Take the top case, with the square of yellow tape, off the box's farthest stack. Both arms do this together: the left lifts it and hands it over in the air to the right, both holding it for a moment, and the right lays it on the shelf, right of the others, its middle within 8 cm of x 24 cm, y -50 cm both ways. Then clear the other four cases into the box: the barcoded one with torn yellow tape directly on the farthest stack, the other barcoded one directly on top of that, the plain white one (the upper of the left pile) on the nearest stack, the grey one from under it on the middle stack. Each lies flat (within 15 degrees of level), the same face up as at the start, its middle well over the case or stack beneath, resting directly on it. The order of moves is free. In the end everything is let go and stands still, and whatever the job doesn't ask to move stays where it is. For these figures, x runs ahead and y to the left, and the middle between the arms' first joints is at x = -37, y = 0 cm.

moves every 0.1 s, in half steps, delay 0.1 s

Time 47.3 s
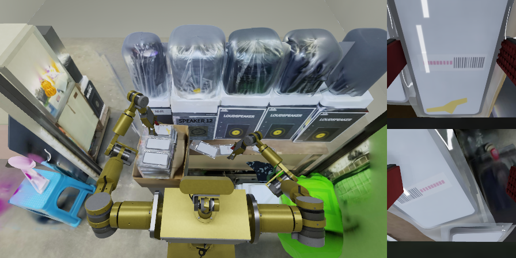C558 R561856414464593509461494408081e624771337 L431791427520598500502500600074e389734362

R500482500
R501494502
hold
hold
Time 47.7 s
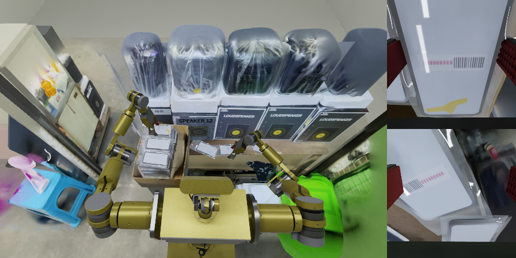C558 R561853414464593509461494408081e625770338 L431791427520598500502500600074e389734362

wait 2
R504500502500496500500e498496504
R510502508505486497500e495498503
R517502515513476491500e491502501
R523502521518470488500e492504498
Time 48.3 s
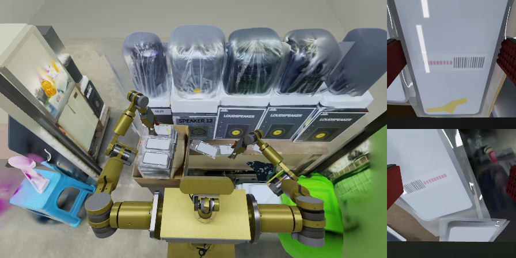C558 R562853415465593509468497405081e625770338 L431791426520598500502500600074e389734362

R529502522517466486500e490502499
R530502521517464486500e488502500
R526502519516468487500e492504498
R521502515512474490500e493502500
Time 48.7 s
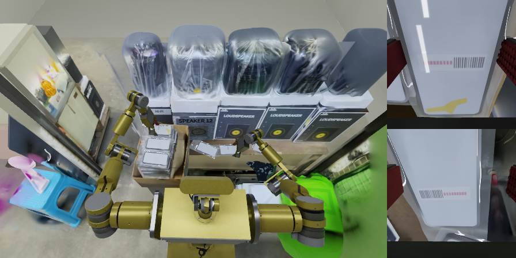C558 R569854420472595514494513401081e623770338 L431791426520598500502500600074e389734362

R513500508506484494500e496500501
R507500503e497500502
hold
hold
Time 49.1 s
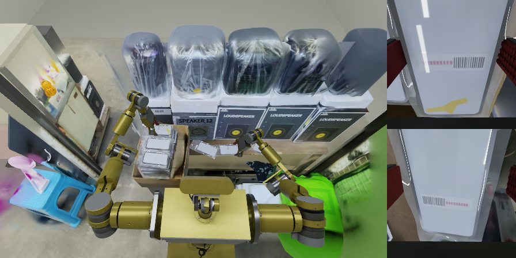C558 R571854421474595515504516401081e622771338 L431791426520598500502500600074e389734362

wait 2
R499508503e493496504
R500524512497500499500e485486517
R502528511494500499500e481482522
R501512504e489488512
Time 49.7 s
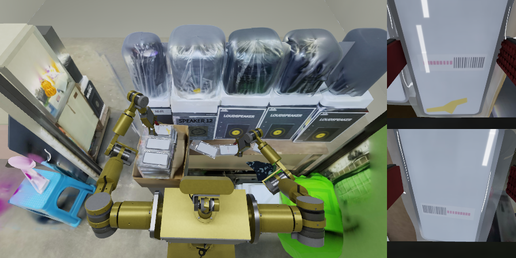C558 R572857422475596513504515401081e620770339 L431791426520598500502500600074e389734362

hold
hold
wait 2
R499504503498498501500 L500502500
R501508504496498501500 L500504500
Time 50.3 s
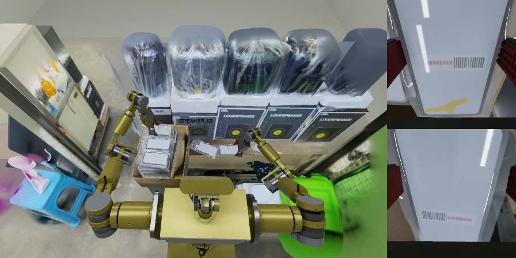C558 R572859423475596512505513401081e619768341 L431791427520598500502500600074e389734362

R500504507 L500508500
R498500511497500499500 L500510500501498502490
R500500507 L500506500
R499498506 L500506500
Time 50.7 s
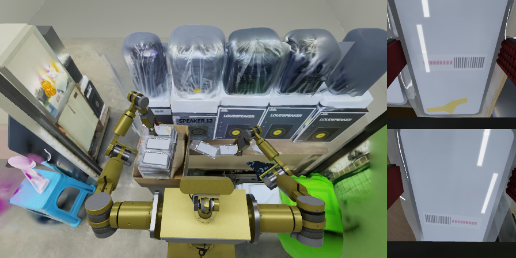C558 R572859424475596509505511401081e617765344 L431792427520598500501499600074e389734361

R498500504498500501500 L500508500
R499500503496498501500 L500508500
R501500504 L500506500
R498498504 L498506501
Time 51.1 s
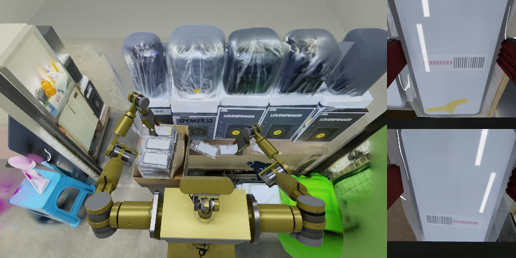C558 R572859425474596507506509401081e615762347 L432793427520598501501499600074e389735361

R499500503497500499500 L497506499e511510498
L499506498e511510498
L504506499
R498500501498498501500 L500504500
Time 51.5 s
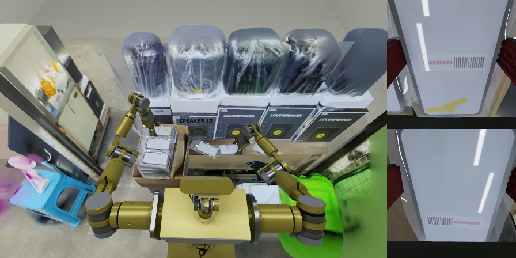C558 R572860425475597506506508400081e613760348 L431795427520598501501499600074e390737361

L500504500
R501500502
R501502502497498499500 L500504500
Re481472519 L500506500
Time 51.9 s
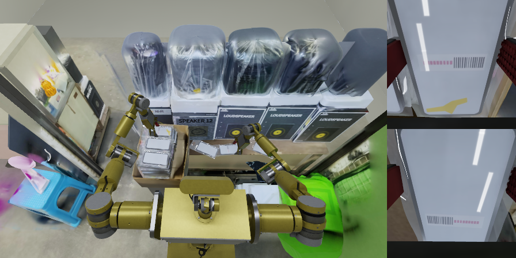C558 R572860425474597505507507400081e613758349 L431795427520598501501499600074e390737361

R498498504497498499500 L500506500
Re485476517
L500504500
R501502502496498501500 L498504501
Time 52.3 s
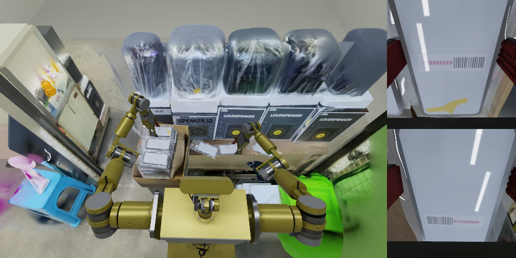C558 R571860426474597503508505400081e610755352 L431796427520598501501499600074e390738361

Re470454527 L499506498
R498496504 L500504500
hold
Le509504499
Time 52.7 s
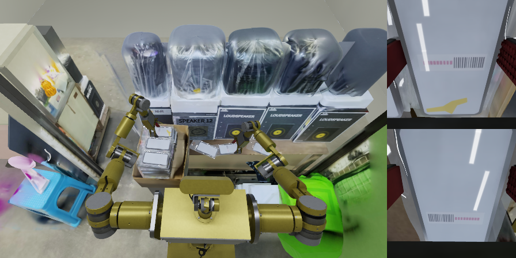C558 R571859427474596502509505400081e608751354 L431797427520598501501499600074e390738360

Le509506499
hold
hold
hold
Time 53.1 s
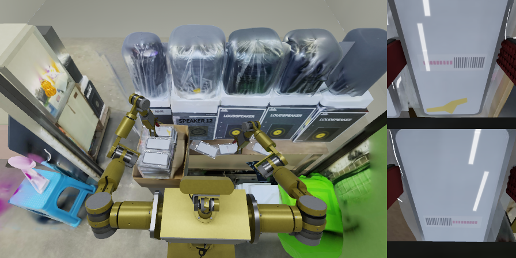C558 R571860426474597502509504400081e608750354 L431797427520598501501498600074e391739360

hold
hold
hold
hold
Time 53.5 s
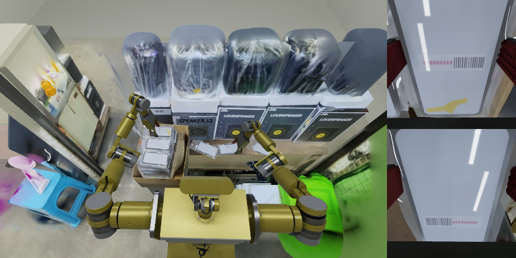C558 R571860426474597501508504400081e607751354 L431797427520598501501498600074e391739360

R493500497e496504498
R480500494504494502500e497526485
R472498494507490503500e499550469
R484496494509494503500e500562460
R502490499511500502500e503570450
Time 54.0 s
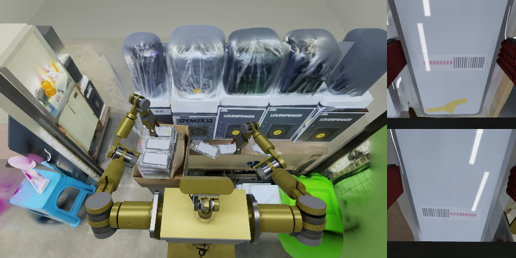C558 R568859426473596504513508401081e607757350 L431797427520598501501498600074e391739360

R522492500512504500500e503558453
R522494500506504498500e501536468
R511500498e500512488
hold
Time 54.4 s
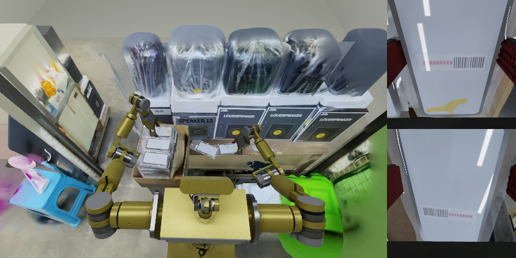C558 R571858426474596510512513402081e608767343 L431797427520598501501498600074e391739360

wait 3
R500498500
R500496500
R503488498
R506480498
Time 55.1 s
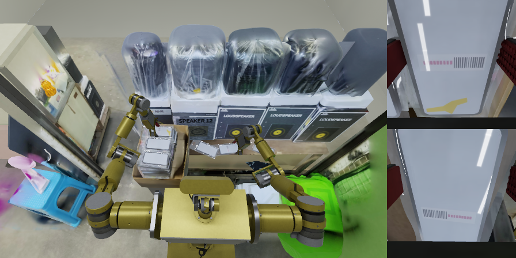C558 R571857426474596510512513402081e608767343 L431797427520598501501498600074e391739360

R509472499
R511466498e523504495
R506478498e519504497
R504496499
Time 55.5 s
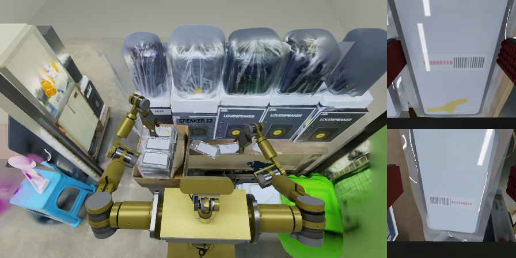C558 R573850426473596510511514402081e610767342 L431797427520598501501498600074e391739360

hold
hold
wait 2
R497500499501504502500e503502498
R487502502498512504500e509502499
